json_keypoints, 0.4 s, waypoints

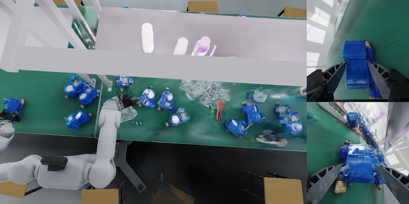R 493 -323 100, 42 -84 -33, -39 -50 77, 82. L 340 671 96, 70 44 -56, -23 -60 -76, 56. Camera 196 -445 1433, 20 1 -98, 6 -100 0
{"right": {"points": [443.3, -221.8, 140.5, 513.5, -297.8, 61.1, 473.4, -348.7, 139.9]}, "left": {"points": [255.7, 618.0, 163.3, 331.6, 647.8, 67.3, 348.9, 693.9, 125.7]}}

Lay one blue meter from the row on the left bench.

{"right": {"points": [453.7, -245.5, 130.3, 522.8, -322.7, 52.2, 484.4, -371.5, 128.5]}, "left": {"points": [254.0, 617.9, 159.1, 328.2, 644.9, 57.9, 348.2, 699.2, 128.0]}}
